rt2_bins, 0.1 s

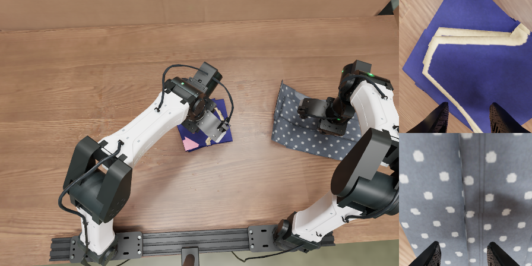R 311 -413 63, -5 -12 -99, 91 -41 0, 37. L 352 -33 81, 15 -19 -97, -71 67 -24, 37. Camera 68 -11 828, 30 -2 -95, -5 -100 0

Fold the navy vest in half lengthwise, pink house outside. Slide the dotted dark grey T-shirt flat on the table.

0 128 128 128 128 127 127 157 131 123 126 130 129 120 156
